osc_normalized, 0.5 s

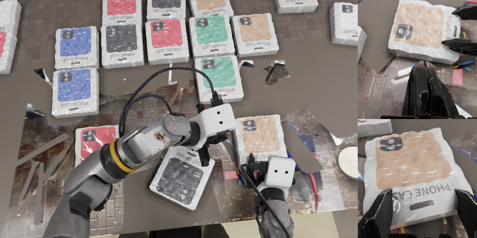R 271 -211 27, 86 -9 -50, -9 -100 1, 62. L 300 -107 89, 19 -73 -66, -96 -27 1, 0. Camera 101 -14 680, 37 2 -93, 4 -100 0

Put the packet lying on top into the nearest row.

[0.072, -0.063, -0.068, -0.002, -0.016, 0.005, -0.57, 0.000, 0.000, 0.000, 0.000, 0.000, 0.000, 1.00]
